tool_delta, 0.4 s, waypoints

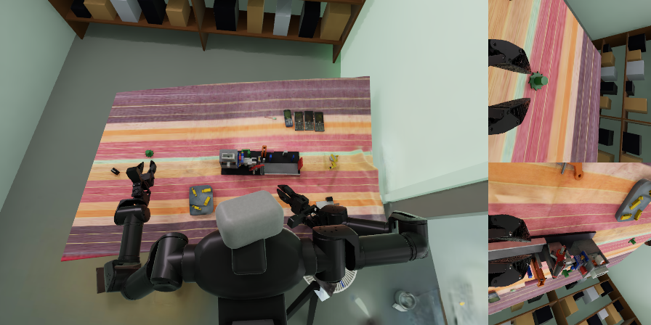R 158 1170 226, -61 44 66, 14 -76 64, 20. L -535 1195 371, -19 51 84, 98 2 21, 38. Camera 1286, -1 96 30, 100 2 0

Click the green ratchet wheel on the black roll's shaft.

R500500500500500500501 L491490509503501496501
